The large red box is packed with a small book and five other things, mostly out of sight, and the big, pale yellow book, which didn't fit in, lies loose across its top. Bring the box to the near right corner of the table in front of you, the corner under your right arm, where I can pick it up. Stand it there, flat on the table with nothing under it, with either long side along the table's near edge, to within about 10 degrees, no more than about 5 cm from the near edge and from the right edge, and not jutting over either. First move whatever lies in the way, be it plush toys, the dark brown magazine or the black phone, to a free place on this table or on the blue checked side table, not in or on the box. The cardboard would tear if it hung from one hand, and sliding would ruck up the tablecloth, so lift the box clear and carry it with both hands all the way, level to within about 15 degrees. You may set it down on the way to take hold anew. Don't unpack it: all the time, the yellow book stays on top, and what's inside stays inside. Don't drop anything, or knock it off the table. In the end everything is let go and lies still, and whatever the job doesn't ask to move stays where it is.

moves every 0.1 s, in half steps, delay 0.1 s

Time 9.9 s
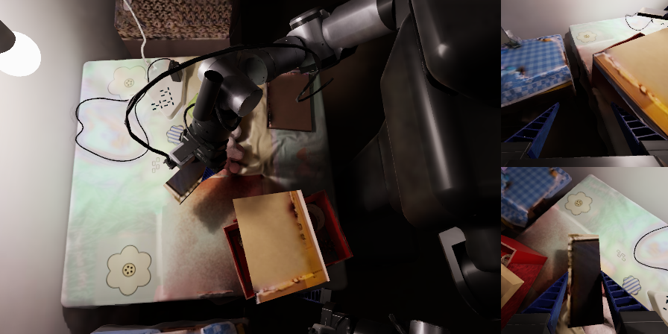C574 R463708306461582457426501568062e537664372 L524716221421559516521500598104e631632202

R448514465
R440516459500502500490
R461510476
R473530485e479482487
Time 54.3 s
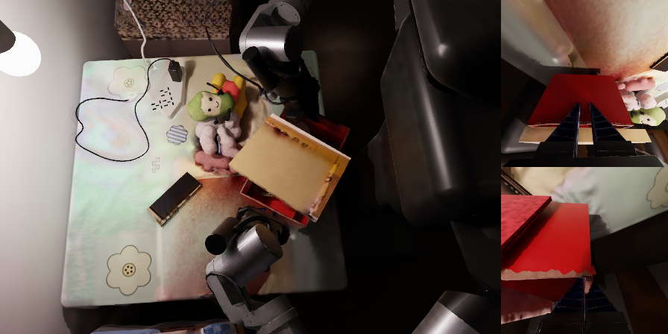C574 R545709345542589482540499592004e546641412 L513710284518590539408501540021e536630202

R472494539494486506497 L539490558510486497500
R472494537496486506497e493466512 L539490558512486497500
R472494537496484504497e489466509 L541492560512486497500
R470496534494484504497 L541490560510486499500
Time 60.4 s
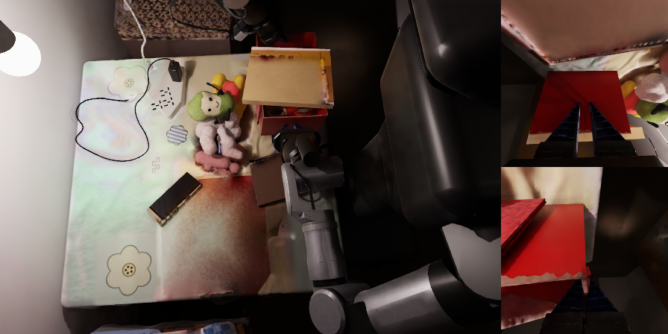C574 R528722415546589503495500600003e545626418 L529722346496575566400500494021e545666232

R496502494 L502496504
R496502494 L502496504
R496502494 L502496504
R496502494 L502496504
R496502494 L502496502
R496502494 L502496502
R496502494
R496502494
R496502494
R496502496
R496502496500500502534 L500498496
R496502494500500502534 L501498488
R496494500500498502524 L500492470
R494488504500498502506 L498490454
R492478504 L497482442
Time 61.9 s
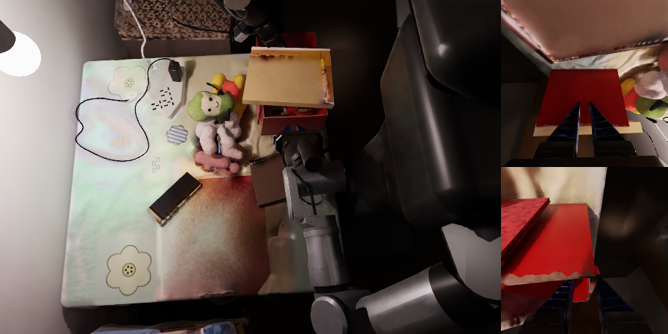C574 R528722414545589502494500600035e545625418 L530720344496574568400500495021e545665228

R490470501 L499476436
R486450501 L497480442
R484438501 L498486454e516490461
R484454501 L498494470e515498477
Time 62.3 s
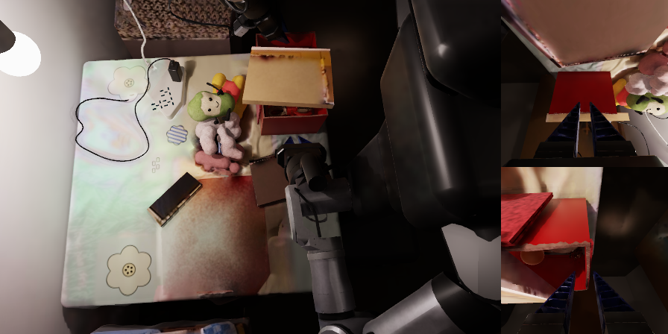C574 R528714414546589502494500600035e546621419 L530714333496574568400500495021e546661219

R486464499 L497502484
R488462499 L496506492
R486462501 L496508492
R488470501 L496508492
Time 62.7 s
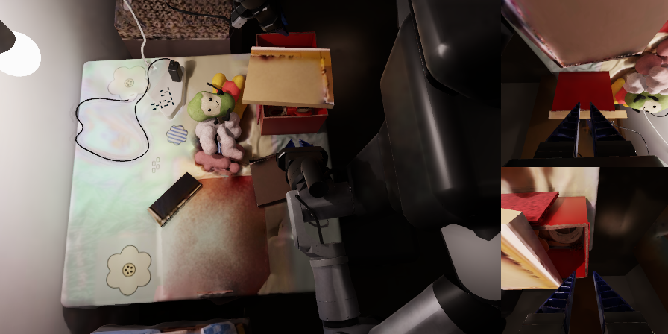C574 R527706414546589502494501600035e547616420 L530713331496573568400500495021e548661216

R488476501e494474498 L494508492
R490482501e492478498 L494508492
R492486506 L494506494
R492488502 L496506494
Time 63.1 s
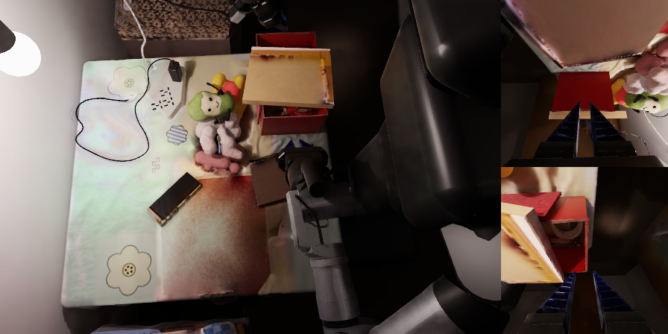C574 R526702414545589502494500600035e546613420 L530713331497574568400500495021e548661216

R492486502 L496506494
R492486502 L496504496
R490486501 L496504496
R490486499 L496504496
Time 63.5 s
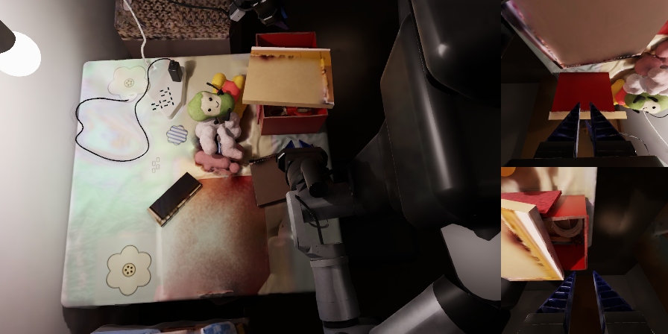C574 R526700414546589502494500600035e547611421 L530714331496574567400500494021e548661216

R490490501 L496504496
R492494502e492486498 L498504498
R492496502e492486496
R492496504
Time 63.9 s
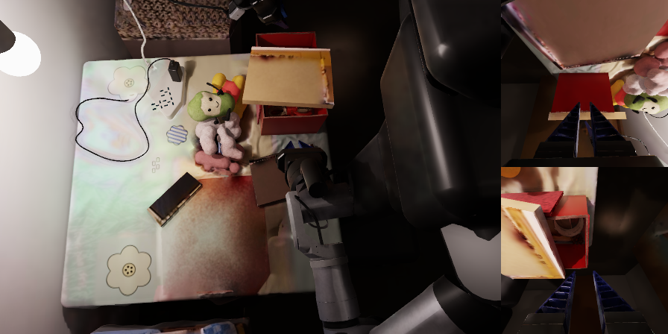C574 R526699414546589502494501600035e546610420 L530714330496574567400500494021e548661216

R492498502
R494498502
R494498502
R494498502
R494498502
R494498502
R494500502
R496500502
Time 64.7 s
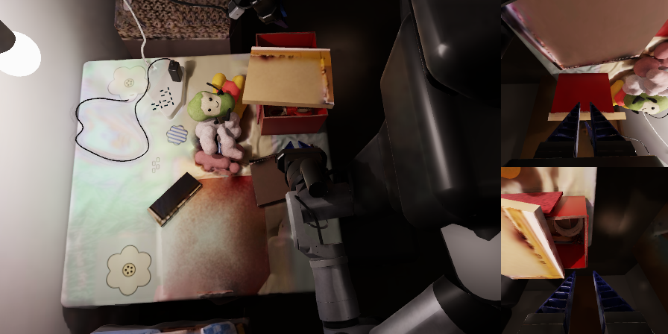C574 R525699414545589502494500600035e546609420 L530714330496574567400500494021e548661216

hold
hold
hold
hold
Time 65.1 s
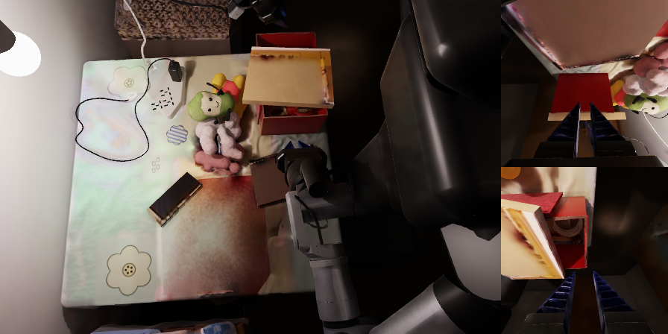C574 R525699414545589503494500600035e546609420 L530714330496574567400500494021e548661216

hold
hold
hold
hold
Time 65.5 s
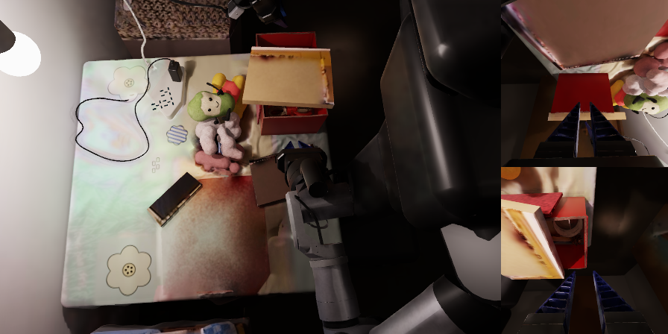C574 R525699414545589503494500600035e546609420 L530714330496574567400500494021e548661216

hold
hold
hold
hold
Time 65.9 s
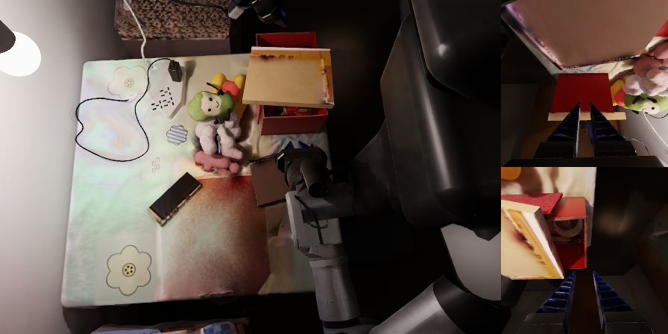C574 R525699414545589503494500600035e546609420 L530714330496574567400500494021e548661216

done
